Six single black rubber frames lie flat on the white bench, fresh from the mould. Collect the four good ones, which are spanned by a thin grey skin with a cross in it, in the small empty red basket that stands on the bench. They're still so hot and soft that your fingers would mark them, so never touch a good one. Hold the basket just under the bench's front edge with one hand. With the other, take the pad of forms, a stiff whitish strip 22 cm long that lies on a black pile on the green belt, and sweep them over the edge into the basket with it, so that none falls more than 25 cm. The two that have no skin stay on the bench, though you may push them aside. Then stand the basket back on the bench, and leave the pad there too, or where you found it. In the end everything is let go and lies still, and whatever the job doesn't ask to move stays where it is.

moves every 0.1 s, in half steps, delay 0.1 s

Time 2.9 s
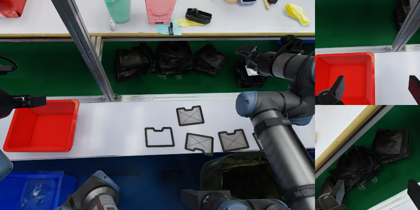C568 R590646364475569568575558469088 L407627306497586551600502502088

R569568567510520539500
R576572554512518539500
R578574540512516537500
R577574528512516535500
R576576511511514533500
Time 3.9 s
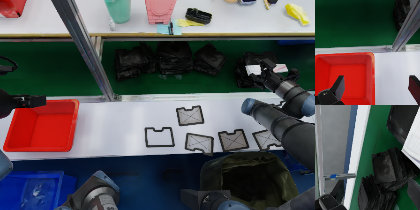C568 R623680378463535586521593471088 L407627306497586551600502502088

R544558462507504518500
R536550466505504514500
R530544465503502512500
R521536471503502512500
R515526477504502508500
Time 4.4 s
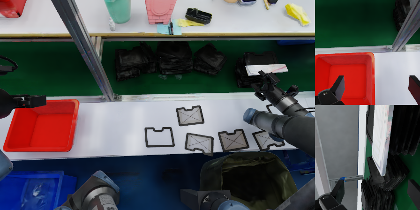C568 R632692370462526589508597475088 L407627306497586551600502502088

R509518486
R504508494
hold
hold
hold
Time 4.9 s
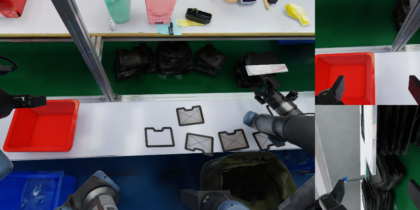C568 R633694368462524589505597477088 L407627306497586551600502502088

hold
L492510498500494498500
L468538495498480490500
L437580485495458478500
L407620472494436466500
L392650453494420458500
L389670437494408452500
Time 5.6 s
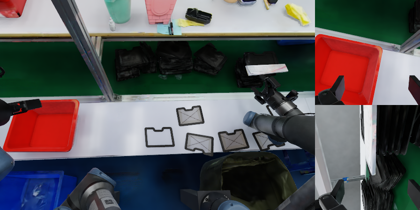C568 R633694368462524589505597476088 L395643302496588547594487531088

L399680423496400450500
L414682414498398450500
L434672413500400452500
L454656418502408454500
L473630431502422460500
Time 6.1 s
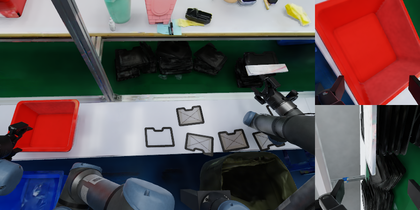C568 R633694368462524589505597476088 L374683284497590542535461585088

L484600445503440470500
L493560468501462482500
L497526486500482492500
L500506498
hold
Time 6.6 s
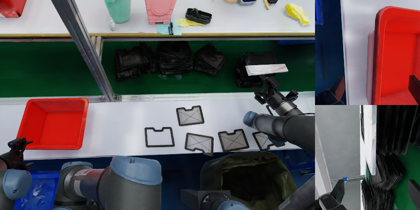C568 R633694368462524589505597476088 L372700275498591542495457590088

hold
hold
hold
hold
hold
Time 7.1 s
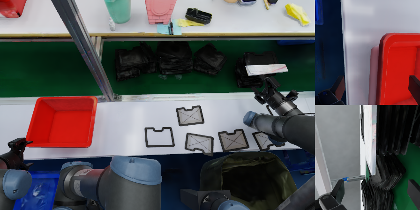C568 R633694368462524589505597476088 L372700275498591542495457590088

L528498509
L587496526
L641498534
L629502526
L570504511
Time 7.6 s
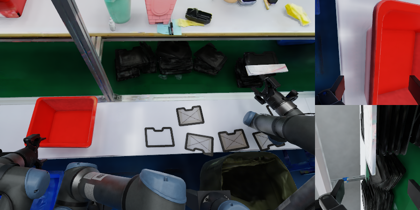C568 R633694368462524589505597476088 L385700278498591542495457590088

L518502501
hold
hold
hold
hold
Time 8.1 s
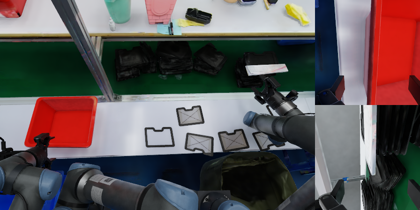C568 R633694368462524589505597476088 L393701280498591542495458590088

R500500508500498500460 L500510506500502500482
R497500516498498500460 L500522510500502500482
R497500522498498500460 L499530514500502500483
R495500524498498500471 L499530514
R497498520500498500487 L499526512
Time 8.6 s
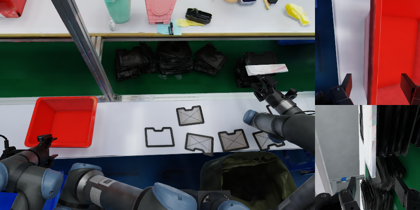C568 R633695370461525589505597475052 L393704281498590543496457590070

R497500522 L501526512
R497500520 L500524510
R497500522 L502524510
R497500520 L500520508
R497500518 L502518508
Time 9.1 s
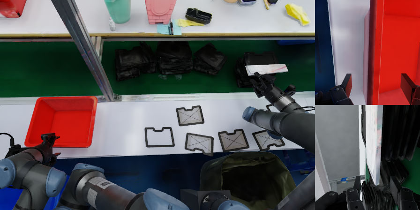C568 R633695374460525588505597475044 L393710284498590543496457590070

R497500516 L500518508
R497500514 L500516508
R497500512 L500512506
R500500510 L500510504
R500500510 L500510504
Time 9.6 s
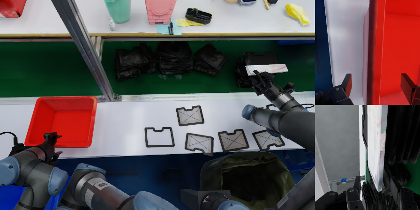C568 R633695377460525588505597475044 L393713286498590543496457590070

R499500512 L500512504
R497500512 L502510504
R498500510 L502510504
R498500510 L502508504
R498500508 L500508504
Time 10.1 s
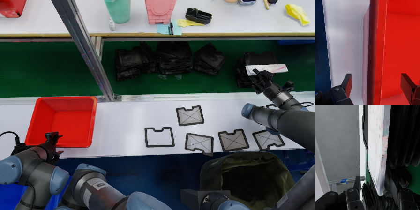C568 R632695379460525588505597475044 L393715287498590543496457590070

R498500508 L500506502
R498498506 L500506502
R500498508 L500506502
R500500506 L500506502
R500500506 L500506502
